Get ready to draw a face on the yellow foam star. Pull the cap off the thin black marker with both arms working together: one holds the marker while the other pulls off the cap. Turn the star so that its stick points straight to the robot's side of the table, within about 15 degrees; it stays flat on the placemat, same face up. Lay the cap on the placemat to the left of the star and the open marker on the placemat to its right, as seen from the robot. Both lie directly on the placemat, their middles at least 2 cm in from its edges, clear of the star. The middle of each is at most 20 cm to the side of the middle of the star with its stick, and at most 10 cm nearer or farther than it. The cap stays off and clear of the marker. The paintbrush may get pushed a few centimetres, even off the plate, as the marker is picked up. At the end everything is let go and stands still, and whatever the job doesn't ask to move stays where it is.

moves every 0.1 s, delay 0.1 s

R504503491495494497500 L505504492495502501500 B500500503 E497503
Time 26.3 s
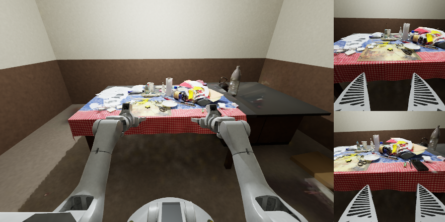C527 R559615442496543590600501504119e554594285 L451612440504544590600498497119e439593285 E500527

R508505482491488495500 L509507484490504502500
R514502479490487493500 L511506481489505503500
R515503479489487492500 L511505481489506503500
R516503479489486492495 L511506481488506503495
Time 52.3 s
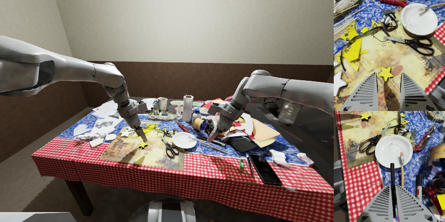C527 R558624398466593514544502590008e612543309 L467623405525596513560495420063e428502322 E500527

R471497485500498501500 L507492491501513498495
R473497488 L507493493500511498492
R473500487501497502500 L506494493500511499492
R467500486501497502500 L508495491501513499492e492500497
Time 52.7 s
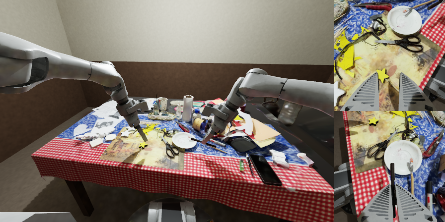C527 R548622393464592514542502591008e612544308 L469621402528596509545495411051e426500321 E500527

R474501487 L509495491501511498492e492500497
R471501488500497502500 L508499489500510498492
R463501487501496503500 L508499488500513499492
R469502488501497502500 L508497491500511498492
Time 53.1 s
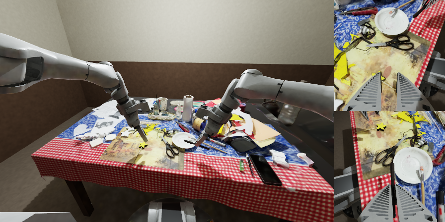C527 R540623389462592514540502592008e611545309 L472619398531595505531495405039e424500320 E500527

R469503488500497501500 L508498491500511498494
R463503488500497502500 L508500489501513499500
R467502489500497502500 L507500491501511499500
R468504490500497502500 L508500490500511498500
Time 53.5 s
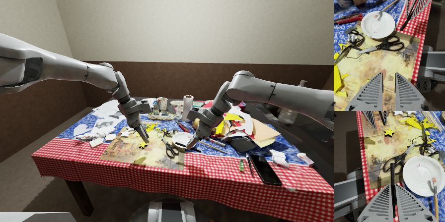C527 R527624384460591513537503593008e608548310 L475619394533594500512496401032e424500320 E500527

R462503491501496502500e488504508 L508501489500513498500
R466503490501496502500e490501507 L507502490500511499500
R467500495501497502500 L508503489500511499500
R466500498501497502500 L508503489500512499500
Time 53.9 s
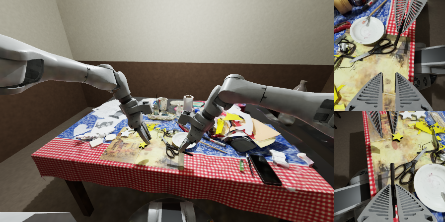C527 R516626382458590513534502594008e604550313 L478618390535594495495496400032e425501321 E500527

R467502496501497502500 L508504490500511499500
R479501497 L505503494500506499500
R483501498 L504503494500505499500
R482501501500499501500e491496507 L504503494500506499500
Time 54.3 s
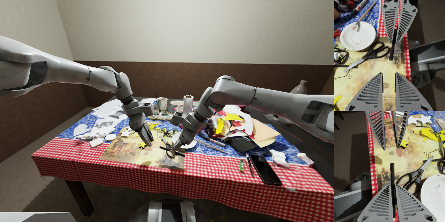C527 R508626381456589513532502595008e600551315 L480619388535593491484497401032e425502321 E500527

R481501500e492495507 L504502494500505499500
R484496504502498501500 L504502495500504499500
R485497503 L503502496499504500500
R488499502 L503502497499503500500
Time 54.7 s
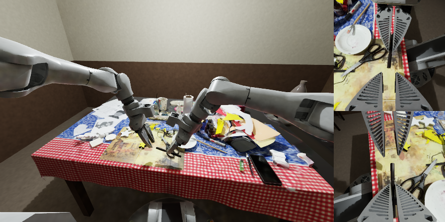C527 R504628381455589512531503595008e597551316 L481619386535593489478497403032e426503321 E500527

R489499502501499501500 L505501497500503499500
R489499502 L504501497
R489500501 L503501497500503500500
R490500500500498501500e497494504 L502501498e506497502
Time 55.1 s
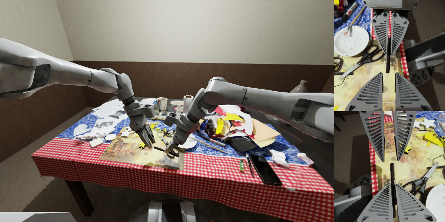C527 R501627382455588512530502595008e595551317 L481620385535593488473497404032e427503322 E500527

R493500500e499494503 L503500499
R494494504 L504498501
R495496501 L503499501
R495496500 L502500500
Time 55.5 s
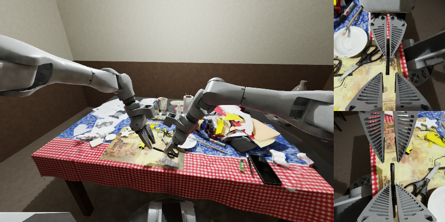C527 R500628382454588511529503596008e595550318 L482620385534593487472497404032e428503322 E500527

R495497500
R495497500
R497498500
R498498501
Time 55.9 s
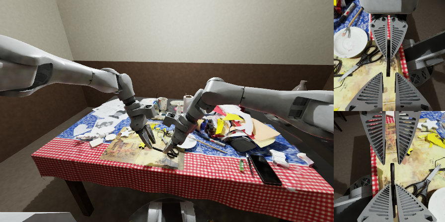C527 R499628382454588511529503596008e595550318 L482620385535593487472497404032e428503322 E500527

R499499501
hold
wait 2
R500500500500500500490 L502506499
L504511499
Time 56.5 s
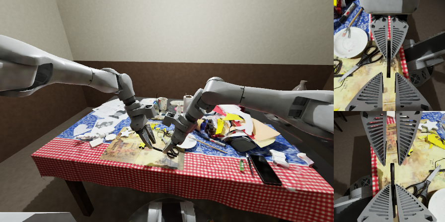C527 R499628382454588511529503596008e595550318 L482620385535593487472497404032e428503322 E500527

L505514498
L505515498500500499500
L503510498500501499468
L500504498500501500468
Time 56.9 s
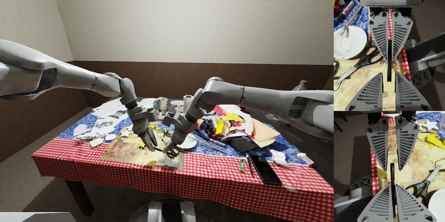C527 R499628382454588511529503596008e595550318 L484625385536593488472498404022e429505323 E500527

L499501500500500501489
L499501500500500501490
L499500500500500500490
R501500500 L496500500
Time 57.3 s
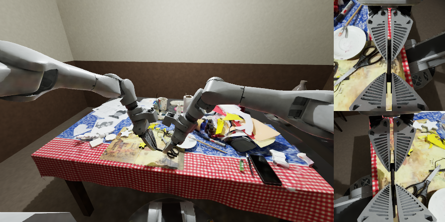C527 R499628382454588511529503596008e595550318 L485625384536593487472498404011e429506323 E500527

R502500500 L495500501
R505501499 L490499503
R508502498e508494498 L485498504
R508503499e508493499 L488499504
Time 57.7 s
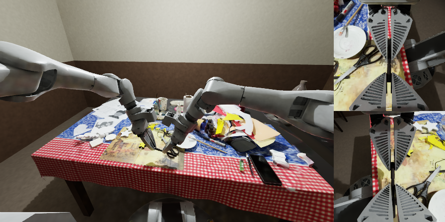C527 R499627381454588511528502596008e595549318 L482625385536592487472498404011e429506323 E500527

R507501499 L492499503e504498501
R507501499 L491498503e504498501
R508501500 L492496505
R507501499 L494497503
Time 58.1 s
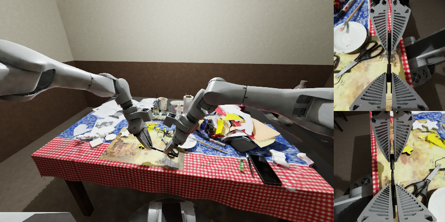C527 R500628381454588511528502596008e597548318 L478625386536593487472497404011e429506323 E500527

R507502499 L494498502
R507503498 L493498502
R508503498 L493499502
R508503498 L493500501
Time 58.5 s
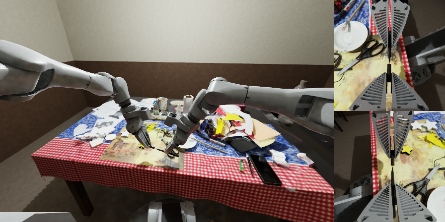C527 R501627381453588512528502596008e598548317 L476623387536593488472498404011e428506323 E500527

R507504499 L495500500
R505503499 L497500500
R505503499 L498501500
R505503500
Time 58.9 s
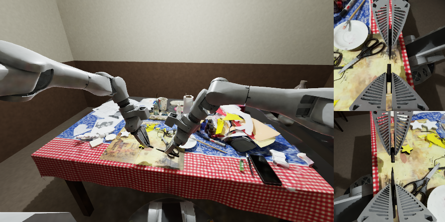C527 R501627381453588511528502596008e598548317 L475623387536593488472498404011e428506323 E500527

R505503500
R504503500
R503502500
R502501500
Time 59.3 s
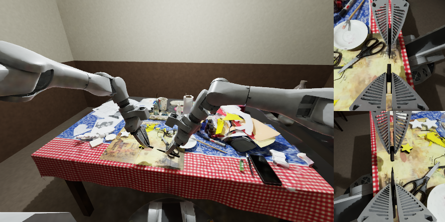C527 R502628381454588511528502596008e598548317 L475624387536593487472498404011e428506323 E500527

hold
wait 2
R493500501500501498493 L486500504500495498490
R486499502500501497493 L472501508500490497490
R478495501499500498493 L469502509499488496490
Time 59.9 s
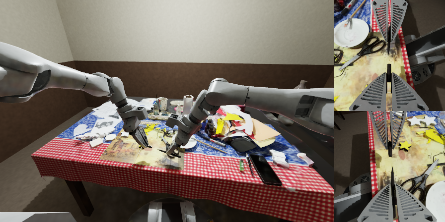C527 R503629381456589512530502595008e597548317 L471624388537592489476498403011e426507322 E500527

R477497502 L469504509499488496490
R476499503500500498493 L466505509500488495490
R478500501 L469505508500489496490
R479504500499499498493e479493510 L468508509499488496490
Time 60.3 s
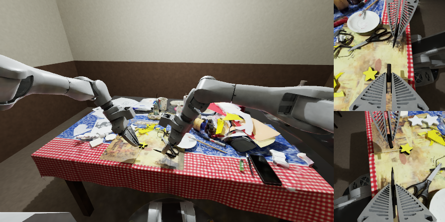C527 R496630382460591512531502595008e588547322 L457625392544589496493499400011e418510319 E500527

R481508501499500497493e479493509 L468510510500487495490
R481505504 L470511507500488496490
R486507500500499499493 L479513506500490496490
R491509498 L487514505500492497490
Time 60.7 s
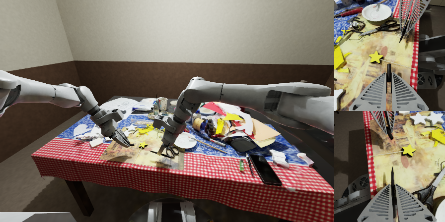C527 R491633383463592511533502595008e581546324 L445629395550587503509498400011e413515317 E500527

R492509498500499499493 L491515503500494498490
R494508498e492496503 L493511503500494498490
R494507498500500499493e494494503 L495509503500495498490
R492499502 L496507503500496498490
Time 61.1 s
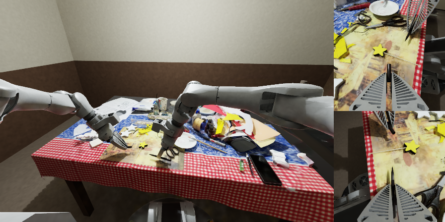C527 R491638382465593510533502594008e579547324 L442635395551586507516498401011e412519317 E500527

R492499501 L496506503500497498490
R493501499500499499493 L497504503500497498490
R494503499 L499505501
R495504498 L501505501
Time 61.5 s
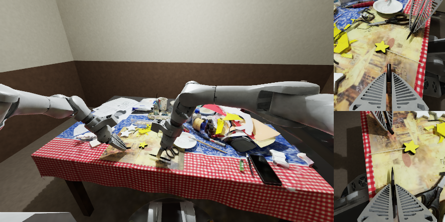C527 R490638383465593510533502594008e578546325 L440637396552585508520497402011e411522317 E500527

R496505499 L502505501
R495503499 L503502501
R495502498e500497501 L503500502
R495501498e500496501 L503499503
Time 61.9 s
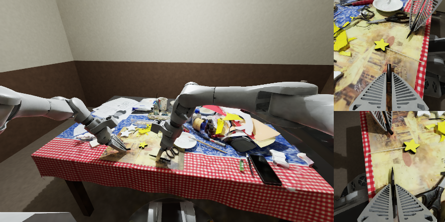C527 R491640383466593510533502594008e578546325 L440639395552585508520497402011e412523317 E500527

R493497501 L503498502
R493497500 L503498502
R494498499 L502498502
R496498499 L500498502
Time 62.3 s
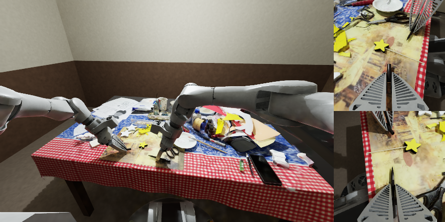C527 R490640383466593510533502594008e578545325 L441639395553585508520497402011e412523317 E500527

R497498500
R497499500
R498499500
hold
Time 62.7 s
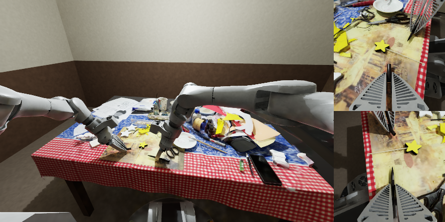C527 R489640383466593510533502595008e577545325 L441638396553585508520497402011e412523317 E500527

hold
R500501500500500500521 L500500500500500500518
R500501500500500500521 L500500500500500500518
R500500500500500500517 L500500500500500500515
R501501500
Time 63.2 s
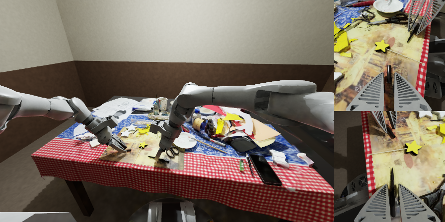C527 R489639383465593510533502595027e577545325 L441638396553585508520497402027e412523317 E500527

hold
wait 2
R501494500 L500494500
R501487500 L500487500
R509467498 L486472498
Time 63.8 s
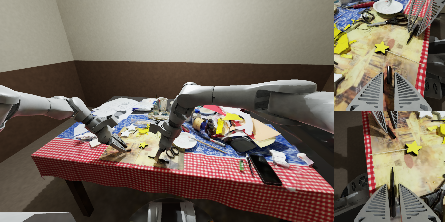C527 R489638382465593510532502595027e578544325 L442636396553584509520497402027e411521316 E500527

R517452496 L473460495
R520453499 L471460496
R519460501 L475466496
R512477501e512480500 L485483497
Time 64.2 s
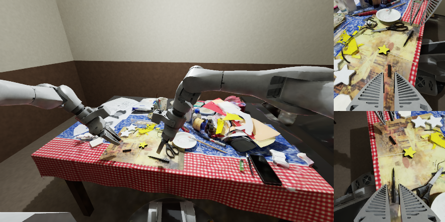C527 R493623380465593510532502595027e583537326 L434622394553584509520498402027e406514313 E500527

R506491503e507488500 L493496499
R503496505 L497502497
R503498503 L498502497
R503499502 L497503498
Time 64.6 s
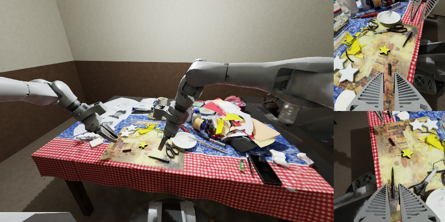C527 R495619380465593510532502595027e585532326 L432618394554584509520498402027e405511311 E500527

R503499502 L496503498
R502500501 L498503497
L500502498
hold
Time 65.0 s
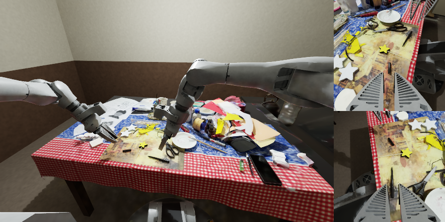C527 R495618380465593510532502595027e585532326 L431619394553584509520498402027e405511311 E500527

hold
hold
hold
hold
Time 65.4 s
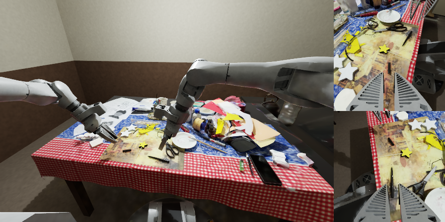C527 R495618380465593510532502595027e585532326 L431619394553584509520497402027e405511311 E500527

hold
hold
hold
hold
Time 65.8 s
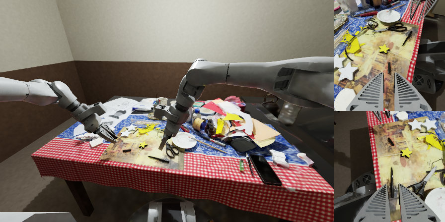C527 R496618380465593510532502595027e585532326 L431619394553584509520497402027e405511311 E500527

hold
hold
hold
hold
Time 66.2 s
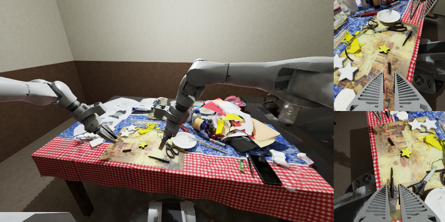C527 R496618380465593510532502595027e585532326 L431619394553584509520497402027e405511311 E500527

done
